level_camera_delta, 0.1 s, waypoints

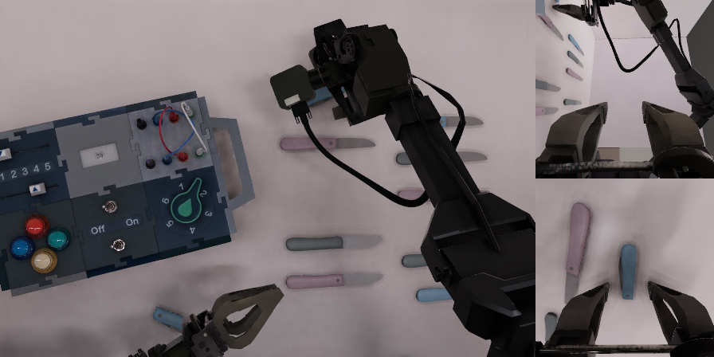R 194 831 219, 0 100 0, -37 0 93, 60. L 76 651 -82, 85 -1 53, -1 -100 0, 44. Camera 844, 11 99 9, 99 -11 0

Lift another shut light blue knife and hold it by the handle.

R494500500501499500496 L500500500501500501501
